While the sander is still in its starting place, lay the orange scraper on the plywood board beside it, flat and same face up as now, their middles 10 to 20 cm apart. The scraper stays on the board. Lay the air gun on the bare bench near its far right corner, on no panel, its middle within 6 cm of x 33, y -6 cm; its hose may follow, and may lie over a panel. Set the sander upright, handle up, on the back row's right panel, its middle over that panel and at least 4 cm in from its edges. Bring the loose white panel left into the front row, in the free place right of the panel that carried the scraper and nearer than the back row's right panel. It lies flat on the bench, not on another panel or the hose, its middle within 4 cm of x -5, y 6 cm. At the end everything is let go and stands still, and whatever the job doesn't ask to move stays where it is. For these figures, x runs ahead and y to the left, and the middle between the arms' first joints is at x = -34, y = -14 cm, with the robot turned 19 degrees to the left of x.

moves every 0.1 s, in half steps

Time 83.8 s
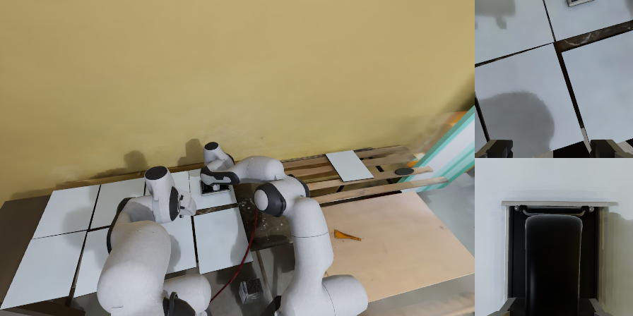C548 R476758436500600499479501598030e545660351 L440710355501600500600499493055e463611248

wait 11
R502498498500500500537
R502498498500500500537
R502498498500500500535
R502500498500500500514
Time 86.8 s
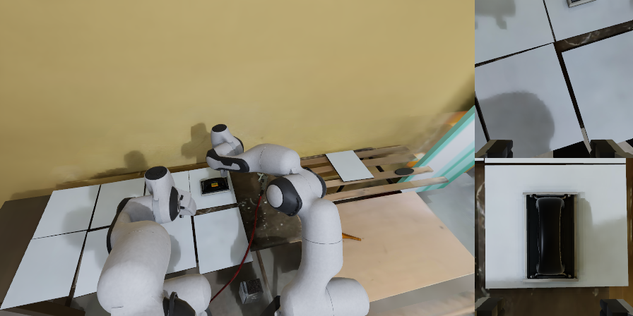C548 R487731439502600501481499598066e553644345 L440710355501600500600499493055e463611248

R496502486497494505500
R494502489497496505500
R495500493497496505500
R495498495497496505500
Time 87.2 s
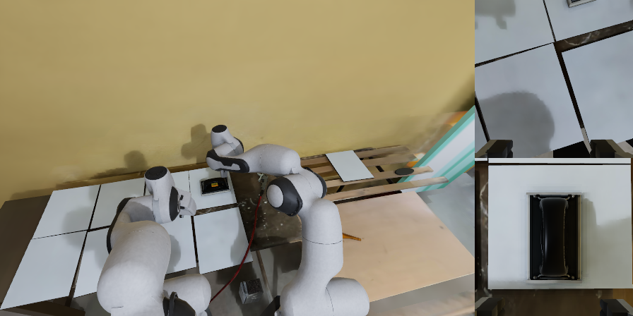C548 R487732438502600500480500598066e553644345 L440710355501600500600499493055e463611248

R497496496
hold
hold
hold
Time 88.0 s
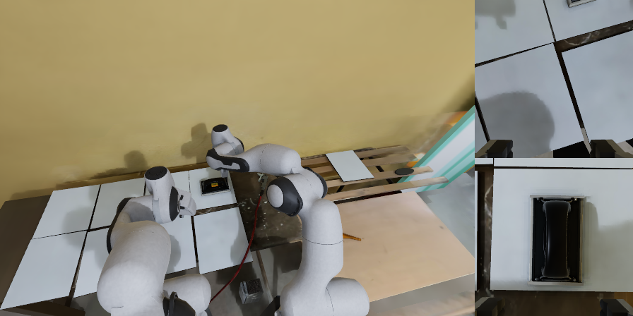C548 R487732438500600499479501598066e554643345 L440710355501600500600499493055e463611248

hold
hold
hold
hold
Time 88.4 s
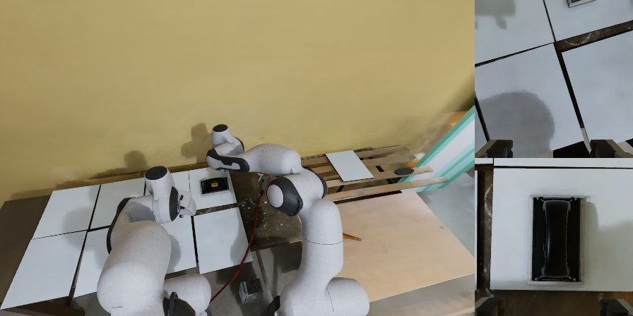C548 R487732438500600499479501598066e554643345 L440710355501600500600499493055e463611248

hold
hold
hold
hold
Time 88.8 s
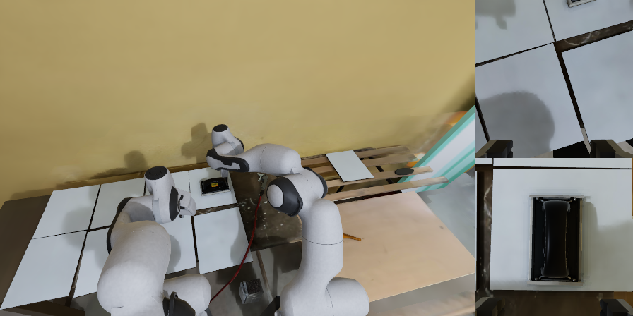C548 R487731438500600499479501598066e554643345 L440710355501600500600499493055e463611248

hold
hold
hold
hold
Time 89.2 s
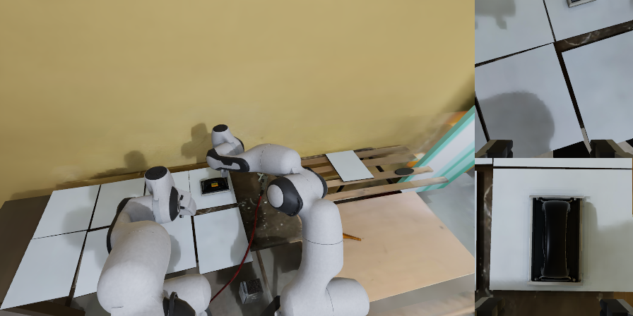C548 R487732438500600499479501598066e554643345 L440710355501600500600499493055e463611248

done
